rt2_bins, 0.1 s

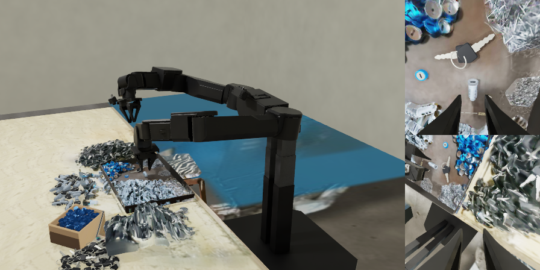R 622 -228 171, 0 37 -93, 48 -81 -33, 26. L 626 4 37, 0 -9 -100, -100 -6 0, 30. Base. Camera 1017 1677 802, -33 -88 -34, -93 36 0

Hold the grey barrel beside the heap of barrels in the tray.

0 128 128 128 128 128 128 186 129 128 127 128 127 128 180 128 128 128
